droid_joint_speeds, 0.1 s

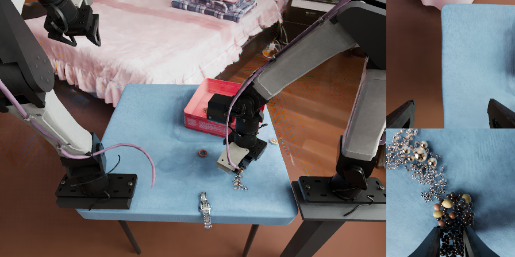R joints 65 100 48 -40 0 -78, 104 -80 15, -2 -4 -100, 60 80 -4, 20. L joints 12 73 88 -77 6 11, 275 352 311, 46 -1 -89, 0 -100 0, 63. Camera -322 33 562, 72 5 -69, 4 -100 -3

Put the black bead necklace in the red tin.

[-0.22, -0.41, 0.78, -1.13, -0.07, -0.07, 1.00, 0.00, 0.00, 0.00, 0.00, 0.00, 0.00, 0.29]
